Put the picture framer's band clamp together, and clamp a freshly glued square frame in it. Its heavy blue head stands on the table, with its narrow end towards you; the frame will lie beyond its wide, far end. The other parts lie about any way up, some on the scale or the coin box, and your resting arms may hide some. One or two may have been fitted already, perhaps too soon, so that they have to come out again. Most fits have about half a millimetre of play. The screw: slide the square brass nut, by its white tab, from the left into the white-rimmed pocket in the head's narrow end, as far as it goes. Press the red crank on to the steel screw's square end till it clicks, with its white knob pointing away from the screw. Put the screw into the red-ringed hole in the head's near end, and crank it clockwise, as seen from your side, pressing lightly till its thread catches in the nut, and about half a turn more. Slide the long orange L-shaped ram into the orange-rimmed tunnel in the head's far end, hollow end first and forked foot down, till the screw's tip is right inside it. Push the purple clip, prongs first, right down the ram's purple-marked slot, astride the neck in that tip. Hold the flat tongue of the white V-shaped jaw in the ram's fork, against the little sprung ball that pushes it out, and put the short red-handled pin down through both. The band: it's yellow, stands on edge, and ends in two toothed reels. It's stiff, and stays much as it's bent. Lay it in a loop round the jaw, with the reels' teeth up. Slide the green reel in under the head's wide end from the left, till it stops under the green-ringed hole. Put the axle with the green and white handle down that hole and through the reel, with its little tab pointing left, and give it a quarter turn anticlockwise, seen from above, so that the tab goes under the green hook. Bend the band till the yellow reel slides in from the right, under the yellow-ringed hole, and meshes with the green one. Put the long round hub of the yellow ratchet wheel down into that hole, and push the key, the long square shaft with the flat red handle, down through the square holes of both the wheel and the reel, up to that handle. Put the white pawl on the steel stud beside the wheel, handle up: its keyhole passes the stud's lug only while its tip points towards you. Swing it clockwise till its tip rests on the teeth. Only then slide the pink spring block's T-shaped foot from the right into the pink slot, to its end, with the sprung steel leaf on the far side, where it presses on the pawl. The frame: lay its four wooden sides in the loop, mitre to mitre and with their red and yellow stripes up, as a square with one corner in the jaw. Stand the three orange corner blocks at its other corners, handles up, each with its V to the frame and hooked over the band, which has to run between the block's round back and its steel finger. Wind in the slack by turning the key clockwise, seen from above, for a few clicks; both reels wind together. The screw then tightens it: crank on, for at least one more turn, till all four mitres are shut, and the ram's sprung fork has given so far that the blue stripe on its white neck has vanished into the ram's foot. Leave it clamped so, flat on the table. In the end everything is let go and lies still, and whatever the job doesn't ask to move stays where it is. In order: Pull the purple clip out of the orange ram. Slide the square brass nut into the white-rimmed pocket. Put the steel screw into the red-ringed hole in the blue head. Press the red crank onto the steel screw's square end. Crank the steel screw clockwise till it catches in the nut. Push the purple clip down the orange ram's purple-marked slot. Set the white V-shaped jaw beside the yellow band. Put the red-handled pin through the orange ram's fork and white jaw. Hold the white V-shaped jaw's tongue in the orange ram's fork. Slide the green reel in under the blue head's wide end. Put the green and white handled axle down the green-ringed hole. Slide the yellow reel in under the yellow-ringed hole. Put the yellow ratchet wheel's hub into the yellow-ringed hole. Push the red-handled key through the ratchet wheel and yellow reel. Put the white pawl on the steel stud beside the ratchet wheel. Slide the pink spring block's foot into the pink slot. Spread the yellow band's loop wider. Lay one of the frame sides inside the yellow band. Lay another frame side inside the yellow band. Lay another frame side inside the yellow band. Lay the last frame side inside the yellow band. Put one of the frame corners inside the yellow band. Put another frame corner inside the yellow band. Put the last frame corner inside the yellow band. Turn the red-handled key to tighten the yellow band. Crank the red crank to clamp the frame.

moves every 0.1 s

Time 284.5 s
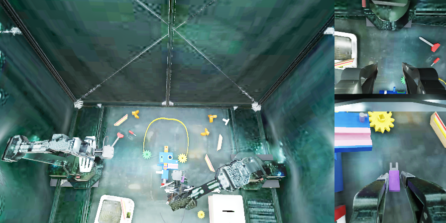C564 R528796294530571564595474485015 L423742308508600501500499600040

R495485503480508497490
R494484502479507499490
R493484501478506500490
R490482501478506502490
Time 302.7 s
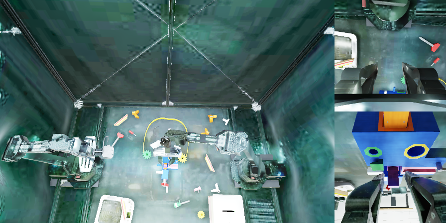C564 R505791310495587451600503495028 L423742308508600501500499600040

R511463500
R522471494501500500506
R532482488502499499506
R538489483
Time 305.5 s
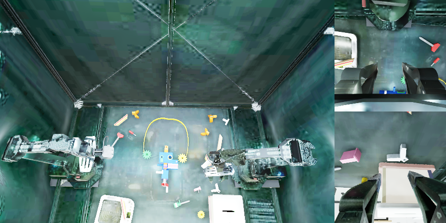C564 R572788288501592461600503508037 L423742308508600501500499600040

R516510498500499497500
R515510498501499497500
R514509499501499497500
R515509498500499497500
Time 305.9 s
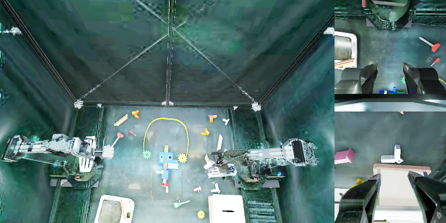C564 R574789287500592462599503509037 L423742308508600501500499600040

R515510499500499496500
R512509499500500496500
R509508499500499496500
R507506499500499497500
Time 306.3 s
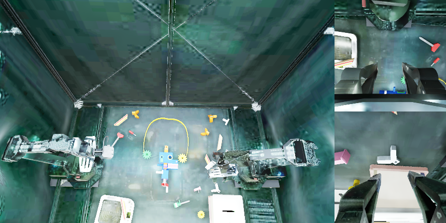C564 R576790287501592462600503509037 L423742308508600501500499600040

R507506499500500497500
R507506500500500497500
R507507499500500496500
R507507499500500496500
R507507500500500496500
R507507500499500496500
R507507500499500496500
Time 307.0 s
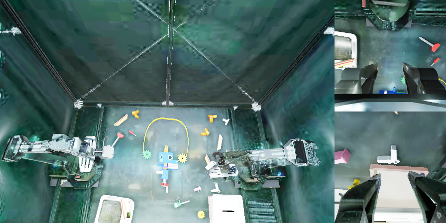C564 R576790287500592462599504510037 L423742308508600501500499600040

R507506500500500496500
R507506500500500495500
R507506500500500496500
R506506500500500496500
R506506500499500496500
R506506500499500496500
R506506500500501496500
R506506500500501496500
R506506500500500496500
R506506500500500496500
R506506500500500496500
R506506500500500496500
R506506500499500496500
R506506500499500496500
R506506500500501496500
R505506500500501496500
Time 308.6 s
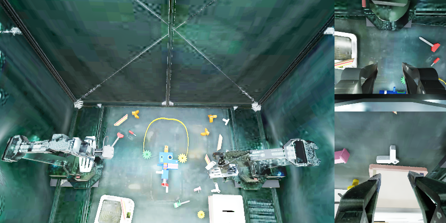C564 R577790287501593462599504510037 L423742308508600501500499600040

R505506500500500496500
R506506500500500496500
R506506500499500496500
R505506500499500496500
R505506500500500496500
R507508500500501496500
R509511500500500496500
R511512500499500496500
R509510500499500496500
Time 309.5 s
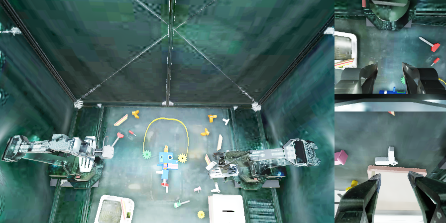C564 R578791287501593462599503511037 L423742308508600501500499600040

R508508500500501496500
R504504500500501496500
R502501500500501496500
R502501500500500496500
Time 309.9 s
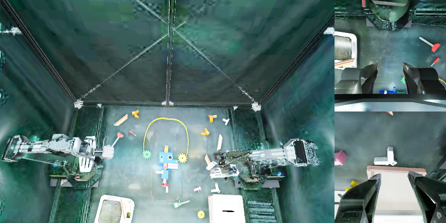C564 R578791287501592462599503510037 L423742308508600501500499600040

R501502500
R502503500
R503504500
R503504500499500497500
R503504500
R503504500500501497500
R503504500500501497500
R503504500
R503504500500500497500
R503504500500500497500
R504505500500500497500
R503505500499500497500
R504506500499500497500
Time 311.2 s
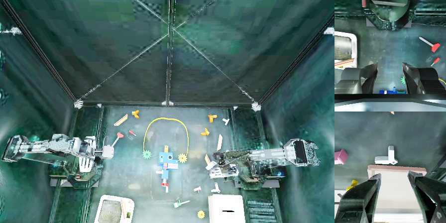C564 R577791287501592462599503510037 L423742308508600501500499600040

R505509500500500497500
R505509500500501497500
R507508500500500496500
R506505500499500496500
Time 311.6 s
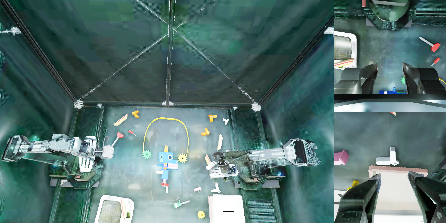C564 R577791287500593462599504510037 L423742308508600501500499600040

R505503500499500496500
R505503500499500496500
R503503500500500496500
R502503501500501497500
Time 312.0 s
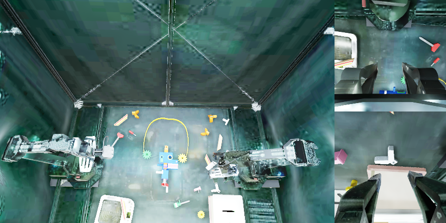C564 R578791287502592462599503510037 L423742308508600501500499600040

R502504501
R502504500
R503504500500501497500
R503504501500500497500
R503504500
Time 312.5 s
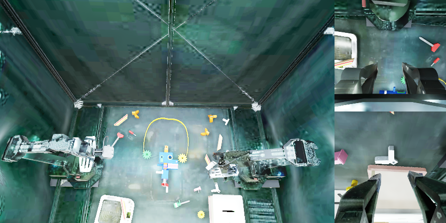C564 R578791287502592462599503510037 L423742308508600501500499600040

R503504500500500497500
R503504500500500497500
R503504500
R503504500
R503504500
R503504500
R503504500
R502504500
R501503500
hold
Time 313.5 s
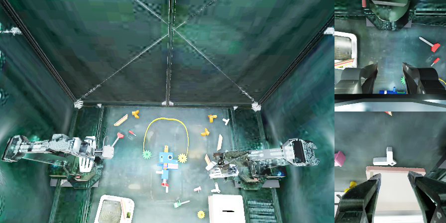C564 R578792287503592462599501510037 L423742308508600501500499600040

hold
hold
hold
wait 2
R500506499
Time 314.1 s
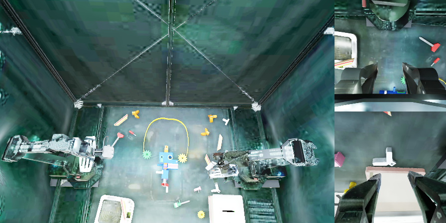C564 R578792287504592462599500510037 L423742308508600501500499600040

R499512498
R500517497
R502519496
R502519496500500499495
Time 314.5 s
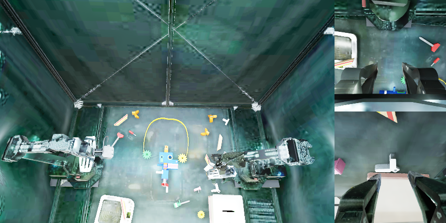C564 R577797286503592462600500510037 L423742308508600501500499600040

R502519496500500499495
R503514497
R504512497
R504512498
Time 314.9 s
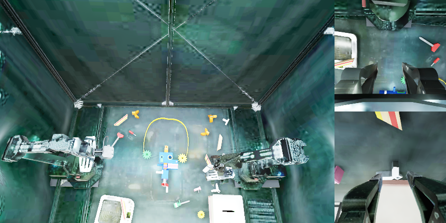C564 R576801286503592462600500510033 L423742308508600501500499600040

R504512497
R504509498
R504508498
R505508499
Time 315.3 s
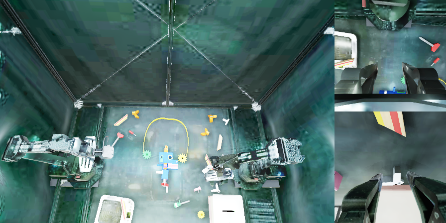C564 R576805285503592462600500510033 L423742308508600501500499600040

R505510500
R505510500
R505508500
R506504500
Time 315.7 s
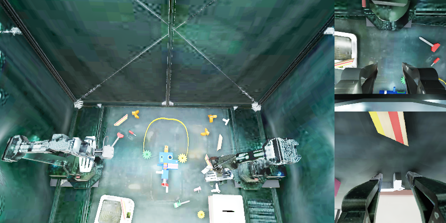C564 R576807285504593462600500510033 L423742308508600501500499600040

R505502500
R505501499
R505501500
R505501500
R505501500
R505501500
R505501500
R503501500
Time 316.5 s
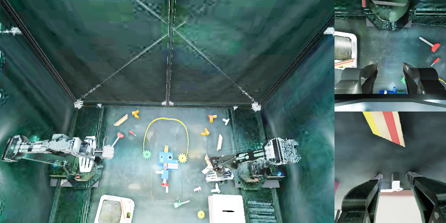C564 R576807285504592462600500510033 L423742308508600501500499600040

R502501500
hold
hold
R502500500
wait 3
R501500500499500500467
R501500500500500500467
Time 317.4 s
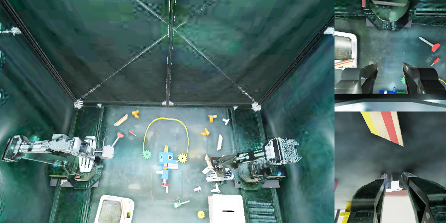C564 R577807285504592462600500510015 L423742308508600501500499600040

R500500500500500500481
R500501500500501500490
R500501501500501500490
R501501500500500500490
R500500501
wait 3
R500489501
R500478501
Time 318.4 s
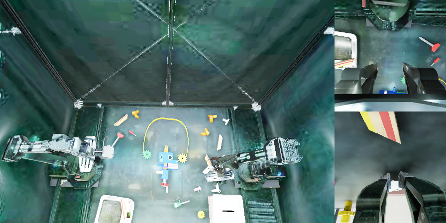C564 R578806285505592462599500511011 L423742308508600501500499600040

R488472505500505500490
R474471510500508501490
R464477517501512502490
R460482521501513502490
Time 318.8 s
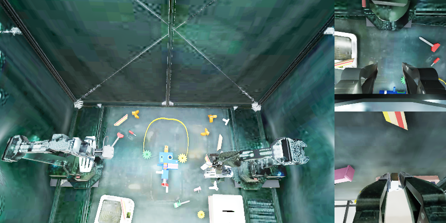C564 R571798288501592461600499501011 L423742308508600501500499600040

R460486522500513501490
R460488524500514501490
R461490527500514501490
R461491528501514501490
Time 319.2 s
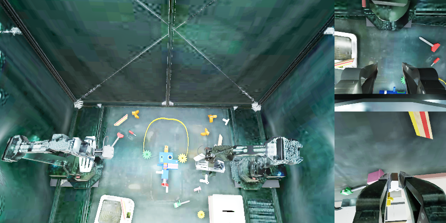C564 R559795296495592462599499486011 L423742308508600501500499600040

R463491531501514501490
R465492532501514502490
R466492533500514502490
R467493535500514502490
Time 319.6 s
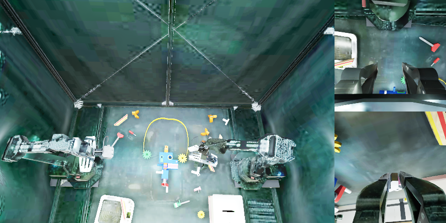C564 R549793307490592463596499471011 L423742308508600501500499600040

R469494537500514501490
R470494538501514501490
R472494539501514502490
R473495541501513502490
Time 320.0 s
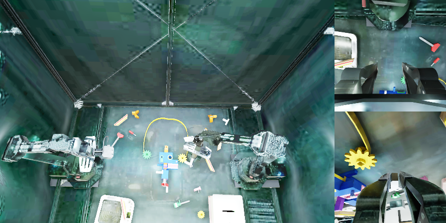C564 R542793317485592465591499458011 L423742308508600501500499600040

R474495542501513502490
R477496542501513502490
R479497543501513502490
R480498544501513502490
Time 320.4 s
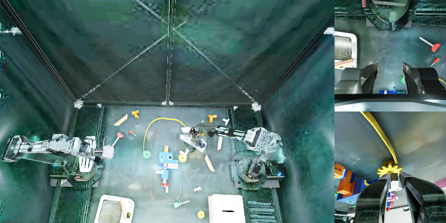C564 R536794330480592468584499445011 L423742308508600501500499600040

R483500544501513502490
R485501540501512502490
R488501535501510502490
R489500530501509502490
